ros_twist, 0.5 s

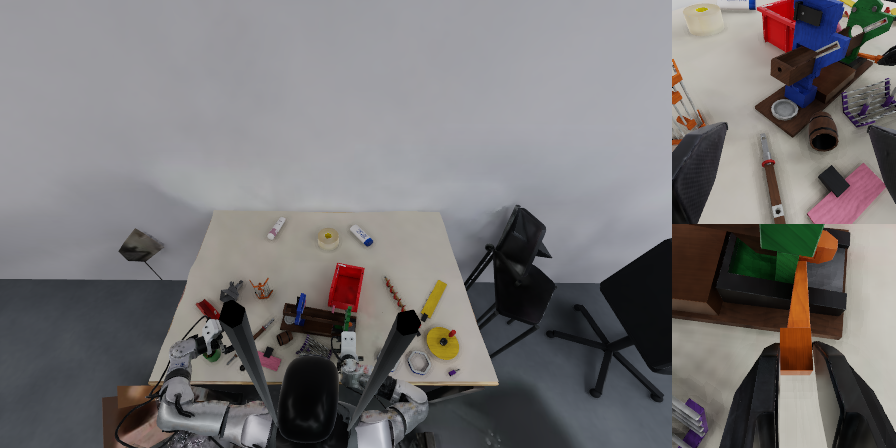R 270 -72 39, 73 6 -68, 6 -100 -2, 16. L 256 274 169, 58 -75 -32, -79 -61 1, 81. Camera -49 -47 1061, 65 3 -76, 6 -100 1

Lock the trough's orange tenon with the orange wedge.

right_twist: {linear: {x: -0.007, y: -0.002, z: 0.002}, angular: {x: 0.01, y: 0.00, z: -0.02}}
right_gripper: {position: 0.000}
left_twist: {linear: {x: 0.000, y: 0.000, z: 0.000}, angular: {x: 0.00, y: 0.00, z: 0.00}}
left_gripper: {position: 0.082}
